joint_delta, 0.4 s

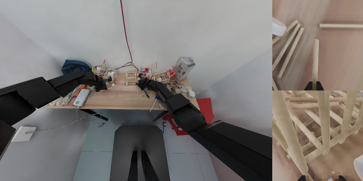R joints -26 3 26 -50 -3 32 12, 633 10 22, 53 66 -53, 78 -62 1, 29. L joints 46 -47 -71 73 40 -39 -42, 547 277 64, 14 -22 -97, -94 -33 -6, 3. Torso joints 34. Base. Camera 218 27 608, 49 0 -87, -1 -100 0

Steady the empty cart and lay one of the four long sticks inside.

R503500499497499499502499 L500496504511521514479498 B500500500
